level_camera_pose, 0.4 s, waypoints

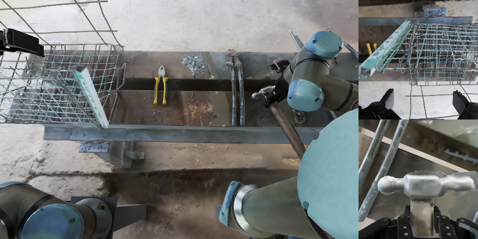R 351 697 351, 0 100 0, 94 0 34, 35. L -351 350 308, 2 89 45, -100 0 4, 88. Camera 763, -1 93 38, 100 1 0
R588674338500600500594500534035 L412587327502589545400500504088

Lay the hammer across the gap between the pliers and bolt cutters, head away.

R580672353500600500597500526000
